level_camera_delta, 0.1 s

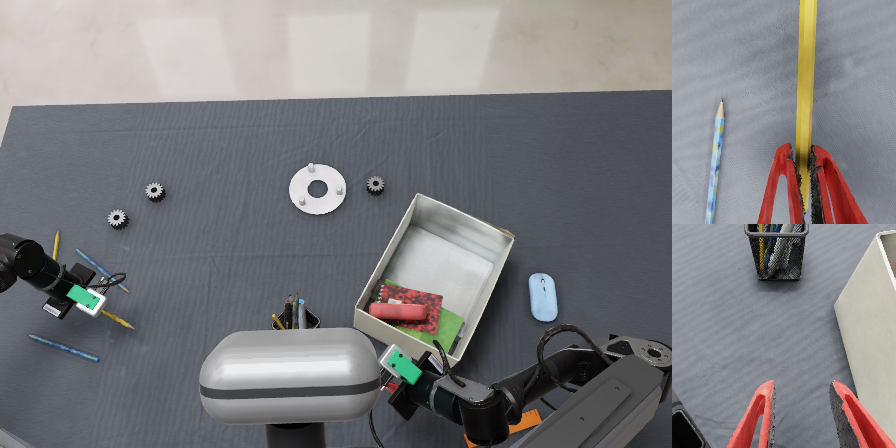R 96 1030 185, -50 76 41, 62 -1 78, 30. L -518 1133 352, 18 98 -9, -47 1 -88, 6. Camera 1208, 0 90 43, 100 0 0

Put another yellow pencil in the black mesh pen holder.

R500500500500500500501 L530474498505515505494
